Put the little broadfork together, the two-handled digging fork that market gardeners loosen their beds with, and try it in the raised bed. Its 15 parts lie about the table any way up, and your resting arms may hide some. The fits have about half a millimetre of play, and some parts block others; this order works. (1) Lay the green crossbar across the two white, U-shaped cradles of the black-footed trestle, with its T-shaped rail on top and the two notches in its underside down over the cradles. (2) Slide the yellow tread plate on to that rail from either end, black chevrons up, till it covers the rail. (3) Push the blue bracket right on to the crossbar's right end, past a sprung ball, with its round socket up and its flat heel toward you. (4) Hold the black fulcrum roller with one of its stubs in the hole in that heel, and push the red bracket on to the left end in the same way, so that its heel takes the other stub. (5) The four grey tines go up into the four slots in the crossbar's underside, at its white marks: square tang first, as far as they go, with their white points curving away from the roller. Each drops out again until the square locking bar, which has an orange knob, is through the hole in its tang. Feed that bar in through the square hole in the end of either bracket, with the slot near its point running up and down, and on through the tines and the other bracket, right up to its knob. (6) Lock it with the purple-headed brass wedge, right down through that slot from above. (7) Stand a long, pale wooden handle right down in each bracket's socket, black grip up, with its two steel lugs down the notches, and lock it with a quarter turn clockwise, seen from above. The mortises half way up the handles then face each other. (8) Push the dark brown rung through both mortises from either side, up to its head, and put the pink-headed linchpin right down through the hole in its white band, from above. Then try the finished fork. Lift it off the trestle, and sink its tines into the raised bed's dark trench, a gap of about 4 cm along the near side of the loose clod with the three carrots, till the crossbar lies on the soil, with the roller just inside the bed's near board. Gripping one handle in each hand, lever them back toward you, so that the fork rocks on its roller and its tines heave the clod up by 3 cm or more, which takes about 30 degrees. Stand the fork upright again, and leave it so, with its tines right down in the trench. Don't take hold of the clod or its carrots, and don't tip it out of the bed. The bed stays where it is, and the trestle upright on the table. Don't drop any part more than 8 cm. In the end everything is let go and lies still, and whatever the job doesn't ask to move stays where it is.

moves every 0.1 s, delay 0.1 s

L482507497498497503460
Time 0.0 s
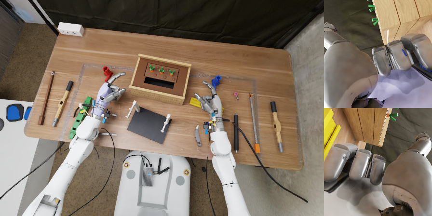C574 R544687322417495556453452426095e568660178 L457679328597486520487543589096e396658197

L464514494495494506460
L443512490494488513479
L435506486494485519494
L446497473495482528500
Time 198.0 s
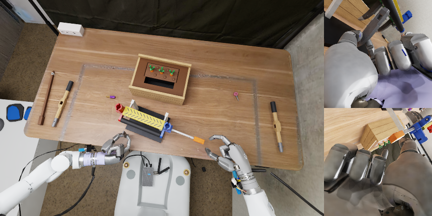C574 R549673258422552536456495410034e587633121 L457698271547492588588495453005e365632192

hold
hold
R495504502
R490507504
R490506504
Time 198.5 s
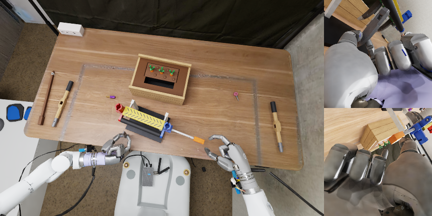C574 R548675258423552536456495411034e587634121 L457698271547492588588495453005e365632192

R491504504
R493503504
R493503504
R493503504
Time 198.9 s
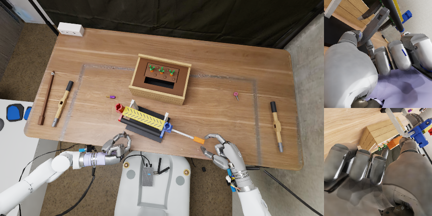C574 R544676260422552535456495410034e586635123 L457698271547492588588495453005e365632192

R494503503
R495502503501500500492
R496502503500500499492
R498502502500500500469
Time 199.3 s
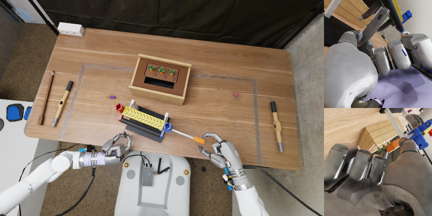C574 R542678261423552535456495410030e586637124 L457698271547492588588495453005e365632192

R498500501501500500473
R499500500501500500484
R499500500500500500484
R499500500500500500484
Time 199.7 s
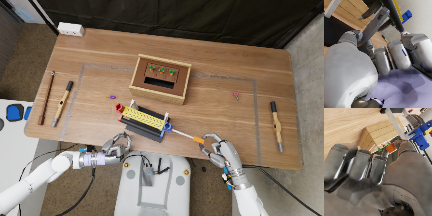C574 R542678261423553536456496411017e586637124 L457698271547492588588495453005e366632193

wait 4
L503500510
L507500520
L509498527
L509497528
L509497528500499500497
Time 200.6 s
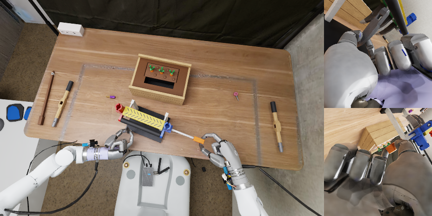C574 R542678261423553536456496411017e586637124 L460699278547492588588495452005e368635196

L508497528
L508497528501498500497
L508498528
L505498517
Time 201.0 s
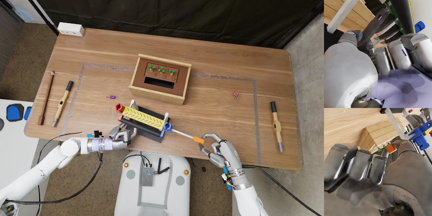C574 R542678261423553536456496411017e586637124 L464698288546492589589495454005e372638200

L501498508
L499500502
hold
hold
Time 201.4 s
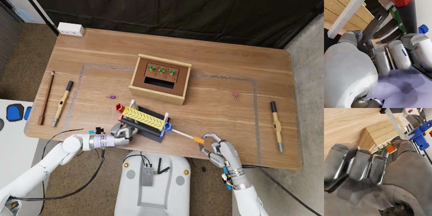C574 R542678261423553536456496411017e586637124 L465698291545491589589495454005e374639202

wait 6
L500499501502500500497
L500499502503500499497
L501497504506500497497
L501495505509500497497
L501493505508500497497
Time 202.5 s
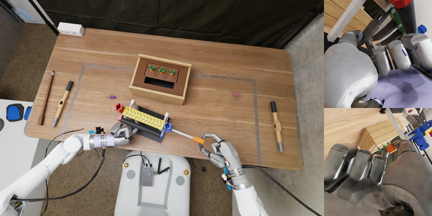C574 R542678261423552536456496411017e586637124 L465697292545485588588496454005e376641203

L501492505506500497497
L501490504506500498497
L501489503506500498497
L501488501503500498497
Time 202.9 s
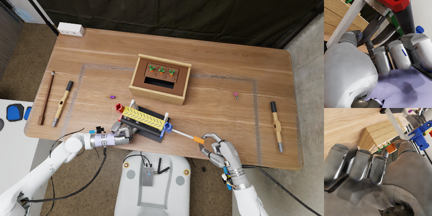C574 R542678261423552536456496411017e586637124 L466695294545476586589497454005e379644204

L501486501
L500489500
L500490500
L500493500
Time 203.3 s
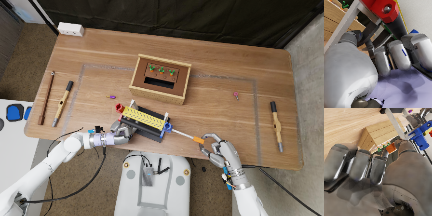C574 R542678261423552536456496410017e586637124 L466690294544474586588497453005e378643203

L500496500
hold
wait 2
R493500503
R486500505
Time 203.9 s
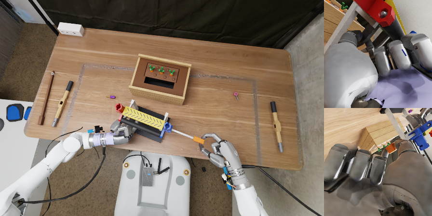C574 R542678261423553536456496411017e586637124 L466689294544474586588497453005e377642203

R482500506
R482500506
R482500506
R482500506
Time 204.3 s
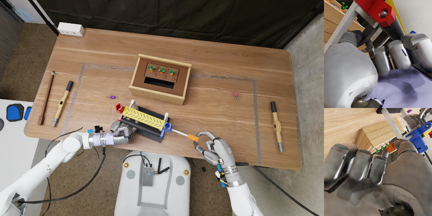C574 R535678264423553536455496411017e585640126 L466689294544474586588497453005e377642203

R481500506
R481500506501500500490e491512504
R481500506e490513504
R482500507
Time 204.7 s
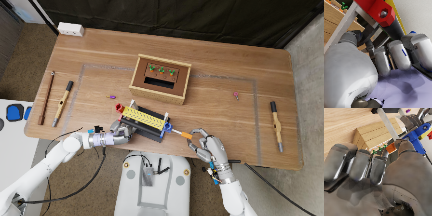C574 R529678266423553537455497411017e583643128 L466689294544474586588497454005e377642203

R483500506
R485500505
R488500504
R493500502
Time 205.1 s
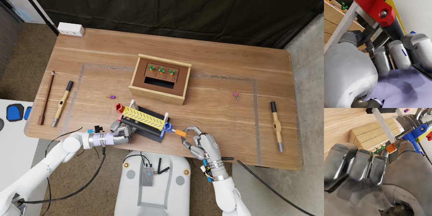C574 R523678269423552537455497411017e581646130 L466689294544474586588497454005e377642203

R494500501
R493500502
R492500502
R492500502501501500490
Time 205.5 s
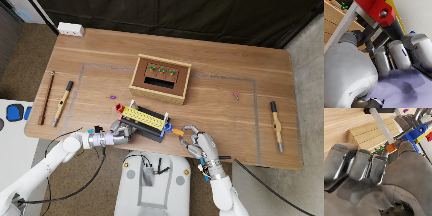C574 R521678270423552537455497411017e580648131 L466689294544474586588497454005e377642203

R492500502
R494500501
R497500500
R498500499
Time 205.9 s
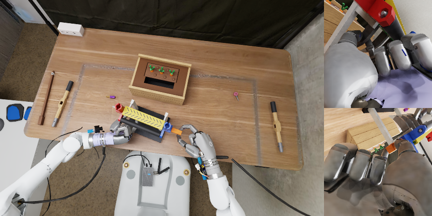C574 R519678270424552538454498411017e579649132 L466689294544474586589496454005e377642203

R498500499
R498500499
R498500499
R498500499
R498500499
R498500499
R498500499
R498500499
R498500499
R498500499
R498500499500499501517 L500500500500500500518
R498500499500499501517 L500500500500500500518
R498500500499499500513 L500501500500500500511
R502501501
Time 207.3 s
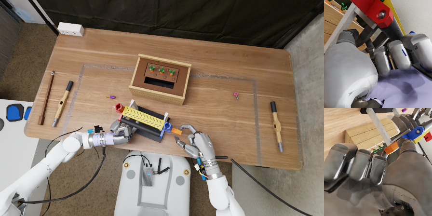C574 R518678270423552537455497411028e579649132 L466689294544474586588496453018e377642203

R502499501 L499502500
R502500501 L499502500
R503500501 L499502500
R508493499 L493501489
R513486497 L487500478
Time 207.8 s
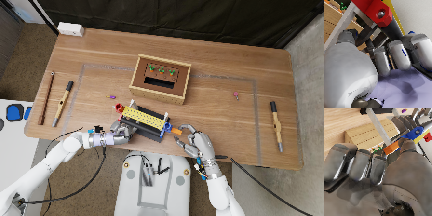C574 R518677270423552536455497411029e579649132 L466688294544473586588496453019e377642202

R516483496 L483502471
R517484495 L483502470
R517484495 L478501475500500503500
R517483495 L472501480500499505500
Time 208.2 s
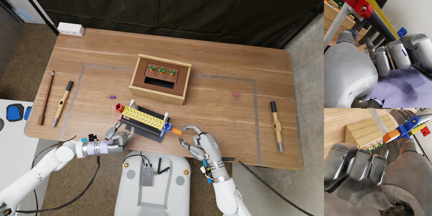C574 R522671268423552536456496410029e581645129 L460687283544473586588497453019e370637197

R512490497 L455497493501496508509
R507497499 L442494502501495511509
R503501500 L437483514502491510505
R502500501 L439472521502488507500
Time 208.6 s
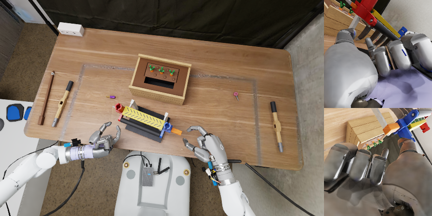C574 R525667267423552537455497411029e582643126 L442684282542476588591508458026e362625192

R502500501 L456462530502485498500
R502500501 L470457537502482491500
R502500501 L479456541501480485500
R502500501 L479456544500479483500e500500496
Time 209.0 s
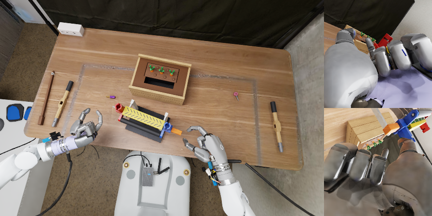C574 R525668267423552537455497411029e582643126 L425668296519472594598502481027e358613191

L475460546499478482500e501505496
L471463546498476480500
L483479545493476472500
L497490544489477465500
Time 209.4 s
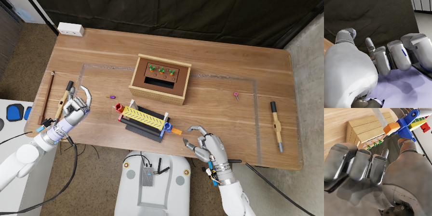C574 R526667267423552537455497411029e582643127 L414652316478475594595474515027e359616190

L511507538485479462500
L517516533483481462500e527549511
L524530525479484463500e530545512
L526536520476486463500
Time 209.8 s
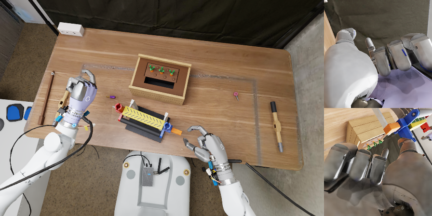C574 R526667267423552537455497411029e582643127 L417658331447518583561440552027e367633194

L529543513473488464500
L530547508472490465500
L526553499471492467500
L519558493469492468500
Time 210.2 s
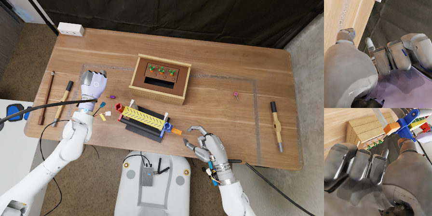C574 R526667267423552537455497411029e582643127 L428678334459573555518448583027e378644200

L510556486471494472500
L506552482473495475500
L501542481479496481500
L500534483484497485500
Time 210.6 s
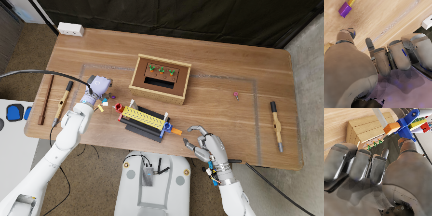C574 R526667267423552537455497411029e582643127 L433699328490598517497482598027e383647203

L499519490491499492500
L497509496497499498500
L499502499
L500502498
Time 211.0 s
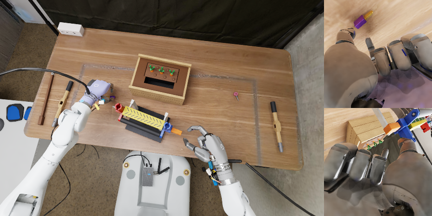C574 R526667267423552537455497411029e582643127 L433706325500600507494493600027e384648202

L500502498
L500502498
L500502499
hold
L500502499
L499501499
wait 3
L499511500500503501500
L500520501499505501500
L499525501499505501500
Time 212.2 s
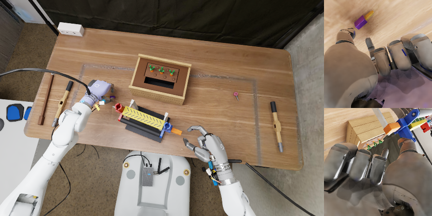C574 R526667267423552537455497411030e582643127 L434708325500600507496493600027e384648203

L500523502499505500500
L500517501
L500511501
L501506501500500500492
